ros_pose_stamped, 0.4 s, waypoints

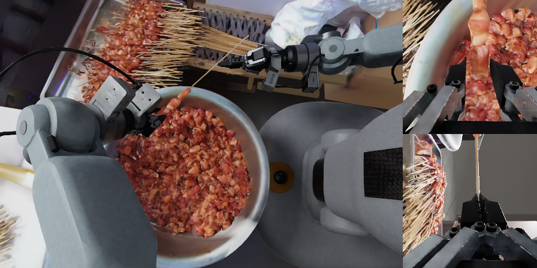R 328 -266 447, 98 18 0, 0 0 100, 2. L 465 -117 452, -31 -35 -88, -76 66 0, 24. Camera 350 40 1076, 2 -18 -98, -99 -10 0
right_pose: {position: {x: 0.3285, y: -0.2660, z: 0.4467}, orientation: {x: 0.451, y: 0.543, z: 0.545, w: 0.453}}
right_gripper: {position: 0.0016}
left_pose: {position: {x: 0.4654, y: -0.1172, z: 0.4515}, orientation: {x: 0.403, y: -0.883, z: 0.099, w: 0.221}}
left_gripper: {position: 0.0241}

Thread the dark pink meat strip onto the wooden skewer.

right_pose: {position: {x: 0.3285, y: -0.2663, z: 0.4467}, orientation: {x: 0.454, y: 0.544, z: 0.545, w: 0.449}}
right_gripper: {position: 0.0000}
left_pose: {position: {x: 0.4560, y: -0.1288, z: 0.4524}, orientation: {x: 0.402, y: -0.883, z: 0.100, w: 0.221}}
left_gripper: {position: 0.0213}
